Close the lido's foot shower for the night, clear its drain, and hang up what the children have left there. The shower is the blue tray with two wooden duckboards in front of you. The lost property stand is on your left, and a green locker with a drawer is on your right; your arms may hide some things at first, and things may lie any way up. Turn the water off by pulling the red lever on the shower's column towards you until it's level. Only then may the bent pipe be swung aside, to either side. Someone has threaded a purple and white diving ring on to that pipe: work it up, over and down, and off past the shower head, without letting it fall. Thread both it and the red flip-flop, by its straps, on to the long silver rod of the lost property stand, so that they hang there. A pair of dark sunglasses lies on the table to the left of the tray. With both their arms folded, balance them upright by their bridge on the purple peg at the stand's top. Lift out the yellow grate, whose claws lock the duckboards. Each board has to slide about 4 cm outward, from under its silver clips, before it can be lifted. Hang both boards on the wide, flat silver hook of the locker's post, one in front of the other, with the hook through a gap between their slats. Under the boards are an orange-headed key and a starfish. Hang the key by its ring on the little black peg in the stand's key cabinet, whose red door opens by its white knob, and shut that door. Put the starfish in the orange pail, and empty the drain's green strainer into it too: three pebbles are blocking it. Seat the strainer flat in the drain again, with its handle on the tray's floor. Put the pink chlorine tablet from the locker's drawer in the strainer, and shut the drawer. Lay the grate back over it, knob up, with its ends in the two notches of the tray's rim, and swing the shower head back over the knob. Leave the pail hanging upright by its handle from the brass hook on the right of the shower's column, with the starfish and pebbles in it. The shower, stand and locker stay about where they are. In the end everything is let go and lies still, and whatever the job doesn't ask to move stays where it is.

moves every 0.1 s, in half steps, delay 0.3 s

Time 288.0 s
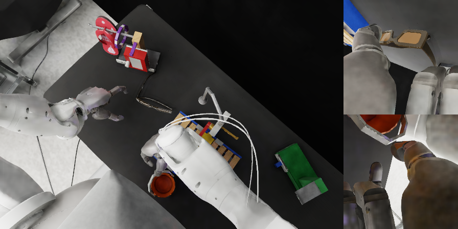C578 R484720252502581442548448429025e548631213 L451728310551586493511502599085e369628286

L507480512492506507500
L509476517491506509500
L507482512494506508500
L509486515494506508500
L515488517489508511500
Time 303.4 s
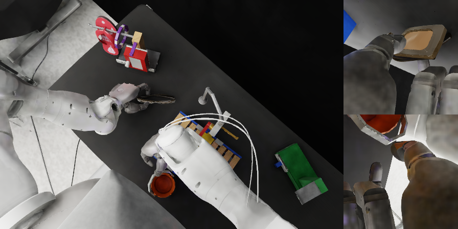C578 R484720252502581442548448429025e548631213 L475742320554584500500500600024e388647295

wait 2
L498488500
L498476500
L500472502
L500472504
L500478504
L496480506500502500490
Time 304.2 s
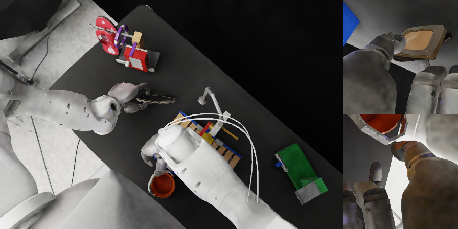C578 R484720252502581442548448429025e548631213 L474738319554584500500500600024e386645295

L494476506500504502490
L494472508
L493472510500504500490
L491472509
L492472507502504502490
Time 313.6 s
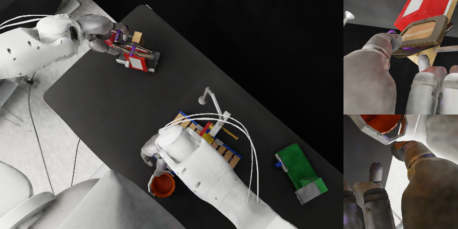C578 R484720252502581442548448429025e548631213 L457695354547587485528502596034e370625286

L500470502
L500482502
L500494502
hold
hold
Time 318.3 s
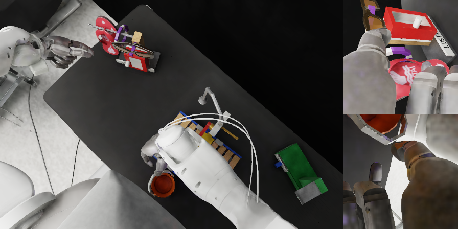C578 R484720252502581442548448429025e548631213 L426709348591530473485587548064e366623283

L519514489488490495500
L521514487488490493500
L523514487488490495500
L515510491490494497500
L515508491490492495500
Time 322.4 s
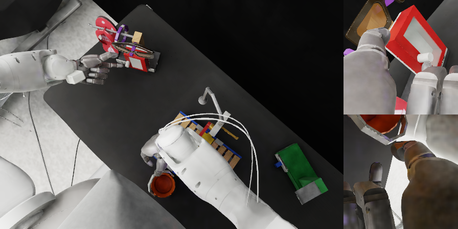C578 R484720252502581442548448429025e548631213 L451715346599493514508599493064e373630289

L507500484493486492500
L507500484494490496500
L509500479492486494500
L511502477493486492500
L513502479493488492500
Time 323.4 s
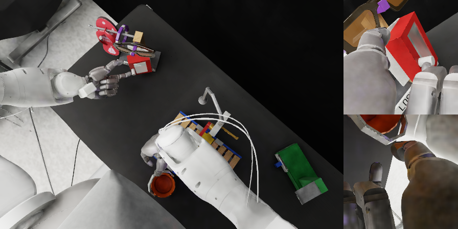C578 R484720252502581442548448429025e548631213 L458715337590483540526595483064e373631289

L521500485494490496500
L523500487496490500500
L525502490496492500500
L527502492496494500500
L526500494496494502500
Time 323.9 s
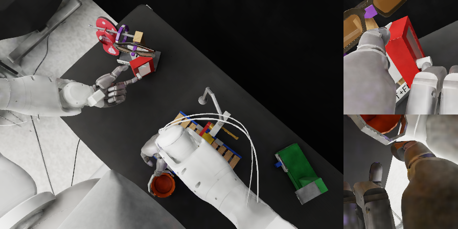C578 R484720252502581442548448429025e548631213 L463715333584482551531593481064e375633290

L524500494496494504500
L526500496498494504500
L528500498498496504500
L526498500498496506500
L526498502500496506500
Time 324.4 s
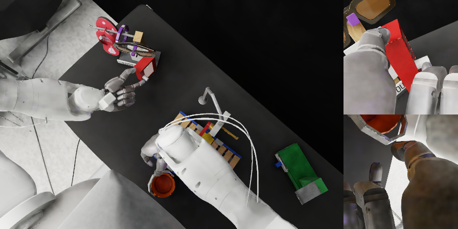C578 R484720252502581442548448429025e548631213 L471715331582485556531593479064e377635292

L528498502500496506500
L528498504498496506500
L528498506500496504500
L528500506500496504500
L526500508500496506500
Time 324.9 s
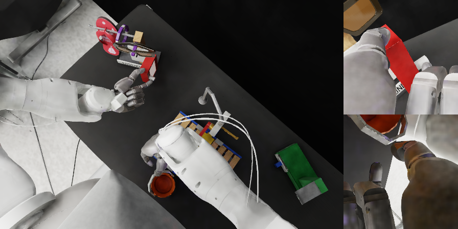C578 R484720252502581442548448429025e548631213 L478715331580491559526594478064e381637294

L525498510500496506500
L525498512500496506500
L525498512500496506500
L525500512500494504500
L523500513500494504500
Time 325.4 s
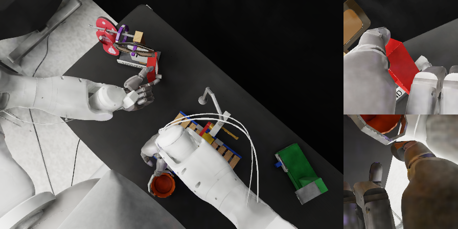C578 R484720252502581442548448429025e548631213 L485715333578496562522595478064e386640296

L521498511500496506500
L514498507
L510492495
L511488485
L513486481
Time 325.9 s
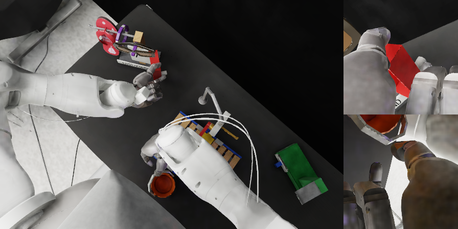C578 R484720252502581442548448429025e548631213 L490714336576499565519596478064e390642298

L511488483
L511484487
L511480489
L511478489
L511480489
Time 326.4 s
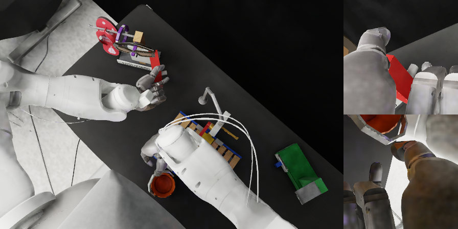C578 R484720252502581442548448429025e548631213 L493711331576500565519596478064e391642298

L506490494
hold
hold
hold
R512498499504504502500
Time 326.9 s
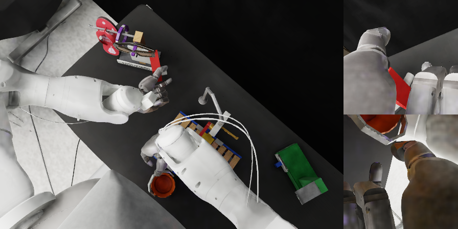C578 R484720252502581442548448429025e548631212 L496707329576499565519596478064e391641298

R524496500510508505500
R530496502512510505500
R530496502512510505500
R528496502512510505500
R528496502510508503500
R528498502510508503500
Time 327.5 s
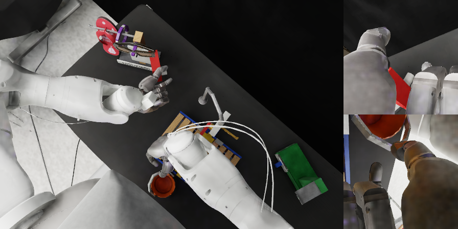C578 R490719252495585448545455422025e553630206 L496707329576499565519596479064e391641298

R528498502510508505500
R530498500510508505500
R528496500510508505500
R524496500510508505500
R524498500508508503509
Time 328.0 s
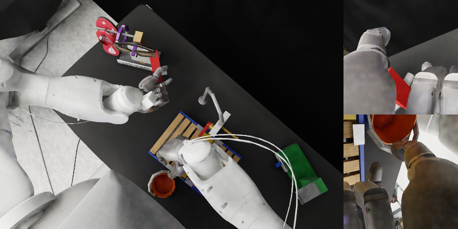C578 R497718252488590457540465415025e559629198 L496707329576499565519596479064e391641298

R528500502508508503509
R528500502510508505500
R528498500510508505500
R528498500510508505500
R528498500508508504500
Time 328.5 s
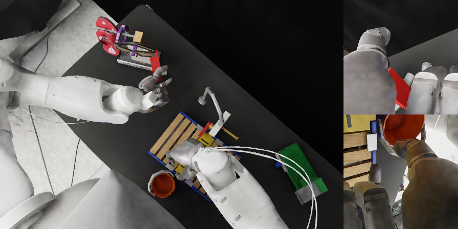C578 R504717252482592466535474410033e564629190 L496707329576499565519596479064e391641298

R528500504508508504500
R526502508510510505500
R526504508510510505500
R528502508510510503500
R524502508510508503500
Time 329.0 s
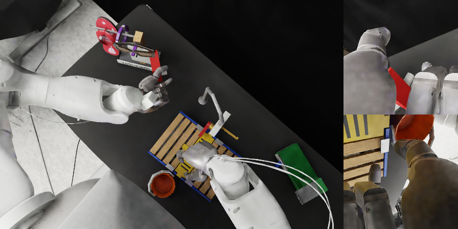C578 R511717253475594476528483406033e566630182 L496707329576499565519596479064e391641298

R520502507508506504500
R513502511506506504500
R511504515504506502500
R509504513504504502500
R507504512504504502500
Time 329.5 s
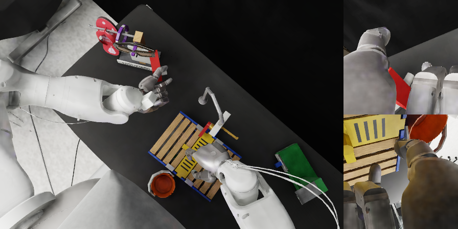C578 R517718256471595485522491403033e568631177 L496707329576499565519596479064e391641298

R507504512504504500500
R505502510504502500500
R505502510504502502500
R505502508
R504502506502502502500
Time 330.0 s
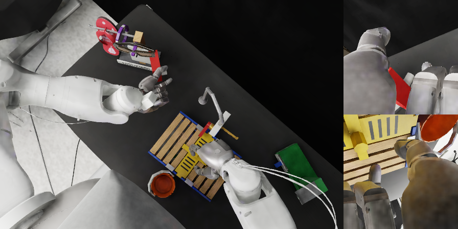C578 R519719259469595490518495402033e567633177 L496707329576499565519596479064e391641298

R503502508
R503502508502502500500
R502500506504502500500
R504502506
R506502506502502502500
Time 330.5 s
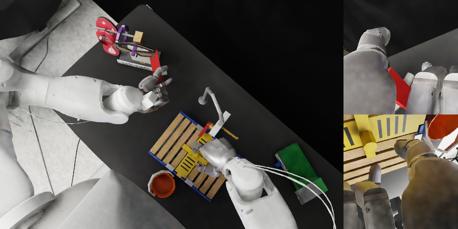C578 R521720261468594492516497401033e567634178 L496707329576499565519596479064e391641298

R504500506
R504502506502502500500
R502502506502504500500
R504502506
R504500506502502502500
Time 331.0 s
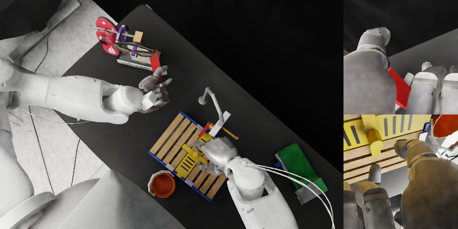C578 R522720263467594494515499401033e567635178 L496707329576499565519596479064e391641298

R502500506
hold
hold
hold
hold
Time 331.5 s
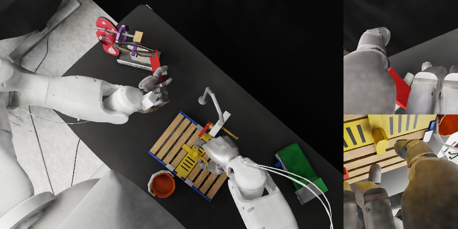C578 R523721264467594496513500401033e567636178 L496707329576499565519596479064e391641298

R498508502
R496514502
R494514500
R496514500
R496514502
R496512502
R498506500
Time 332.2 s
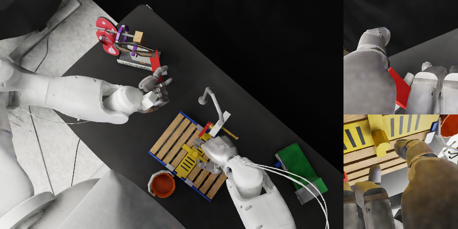C578 R522723264466594496513501401033e566637179 L496707329576499565519596479064e391641298

R500506500
R500508500
R498510500
R498510502
R498508500
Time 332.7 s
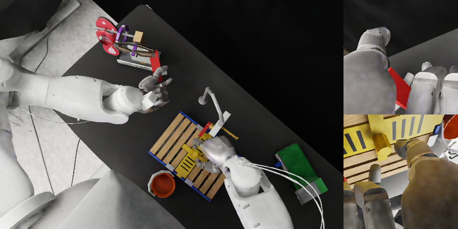C578 R521725264466594496513501401033e566638180 L496707329576499565519596479064e391641298

R498508500
R498508500
R498506500
R498506500
R498508500
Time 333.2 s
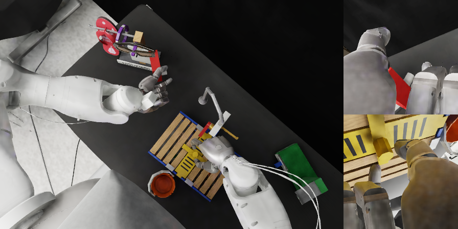C578 R520727265466594496513501401033e565639181 L496707329576499565519596479065e391641298

R498508500
R498508500
R498508500
R500504500502500500465
R502502500502500500465
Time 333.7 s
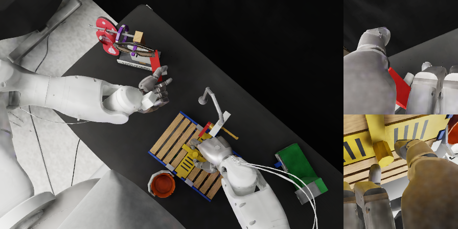C578 R520729265466594496513501401033e565640182 L496707329576499565519596479065e391641298

R502502500500500500488
R500500500500500498488
R502500500500500498488
hold
hold
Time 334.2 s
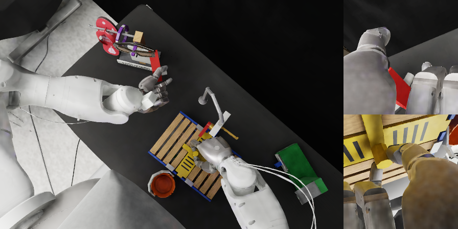C578 R519730265466594497513501401015e565641182 L496707329576499565519596479065e391641298

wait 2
R502490496
R502478494
R504480494
R509486489500502500490
R513488481500504502490
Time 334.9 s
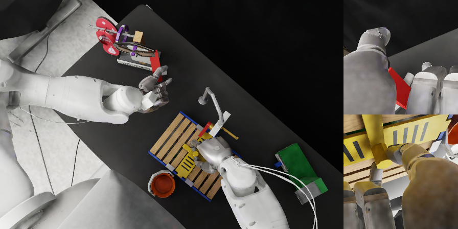C578 R519727264466594497513502401015e565640180 L496707329576499565519596479065e391641298

R515490479500504502490
R513490479500504502490
R513488481502504502490
R515488481502504500490
R509494489
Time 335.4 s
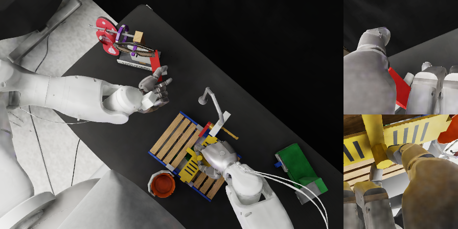C578 R523724259465594498510501401015e567637175 L496707329576499565519596479065e391641298

R509496487500504502490
R513492481502506502490
R517492481502506502490
R517492481502504502490
R515490479502504502490
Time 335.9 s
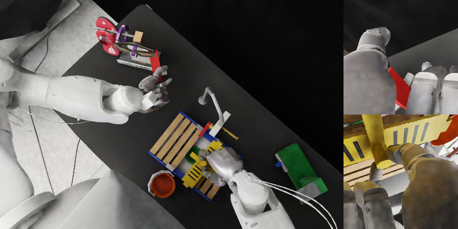C578 R526722255465594500506503400015e568635168 L496707329576499565519596479065e391641298

R515492479502506502490
R515492479502506502490
R511494485
R511496487500504500490
R515496483500504500490
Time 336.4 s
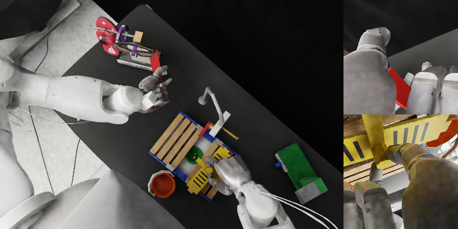C578 R531720249464593503501504400015e569634160 L496707329576499565519596479065e391641298

R519498481502506502490
R517498479502506502490
R515496479500504502490
R517496481502504502490
R517498481502506500490
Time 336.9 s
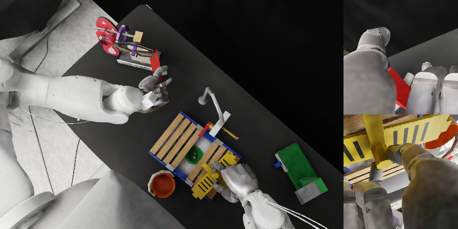C578 R535720245463593505496504400015e569633154 L496707329576499565519596479065e391641298

R511498487
R513500487500504502490
R515502483500504502490
R517502481502506500490
R517502481
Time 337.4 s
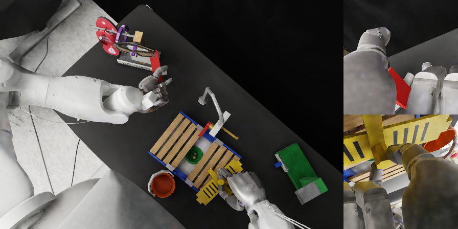C578 R540719240463593507492505400015e568632148 L496707329576499565519596479065e391641298

R519502481500504502490
R519502481500506502490
R517502481500506502490
R513500487
R513502487502504500490
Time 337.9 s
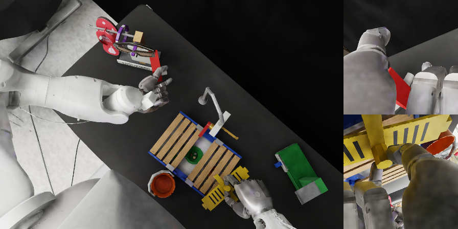C578 R545720235463592509487505401015e567632143 L496707329576499565519596479065e391641298

R513504483502506500490
R515504479500506500490
R517504479500506502490
R515504479500506502490
R515504481500506500490
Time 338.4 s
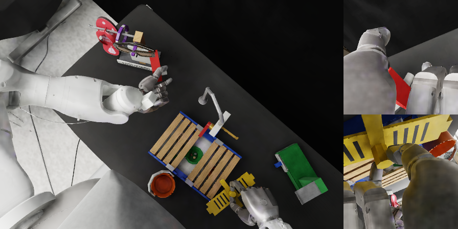C578 R549721230463592511482505402015e565631138 L496707329576499565519596479065e391641298

R515504481500506500490
R511504487
R511504485502504502490
R511506481502506502490
R513508479500506500490
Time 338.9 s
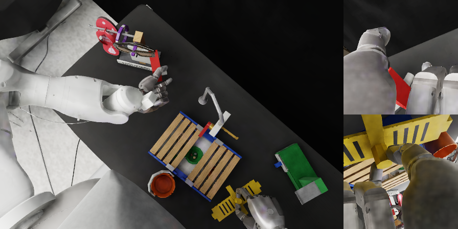C578 R554722225464592513477505403015e564631134 L496707329576499565519596479065e391641298

R513506479500506500490
R513506477500506500490
R513508479500506500490
R513508479500506500490
R509504485
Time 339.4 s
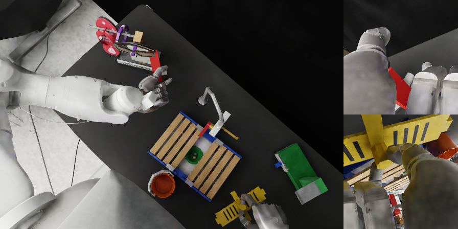C578 R558724219464592515472505404015e562631130 L496707329576499565519596479065e391641298

R509504485500504500490
R511506481500508500490
R513508479498508500490
R513506479498506500490
R513506479500508502490
